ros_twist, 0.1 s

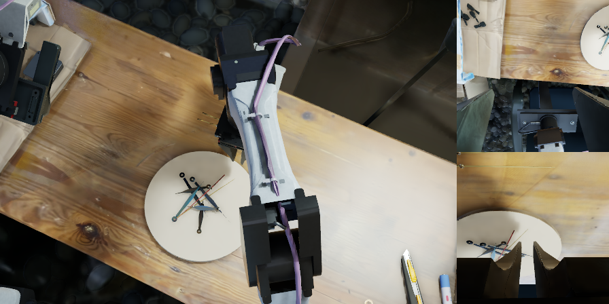R 387 1 63, 4 -3 -100, 1 -100 3, 13. L 271 279 327, 49 2 -87, 2 -100 -1, 87. Camera 20 -113 1111, 33 12 -94, 35 -94 0

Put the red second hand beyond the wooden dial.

right_twist: {linear: {x: -0.049, y: 0.021, z: -0.014}, angular: {x: -0.03, y: 0.11, z: -0.66}}
right_gripper: {position: 0.013}
left_twist: {linear: {x: 0.000, y: 0.000, z: 0.000}, angular: {x: 0.00, y: 0.00, z: 0.00}}
left_gripper: {position: 0.087}
